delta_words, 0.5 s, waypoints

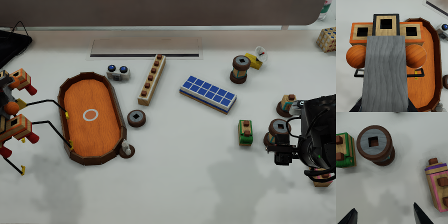R 272 579 338, 6 85 52, 99 0 -12, 57. L -355 468 389, 0 77 64, 89 -30 36, 40. Camera 698, -1 79 61, 100 2 0

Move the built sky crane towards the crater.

R right 84 down 48 near 11 tipnear 23 ccw 6 tipleft 1 close 1 L left 50 down 58 away 6 tipaway 3 cw 6 tipleft 19 close 13
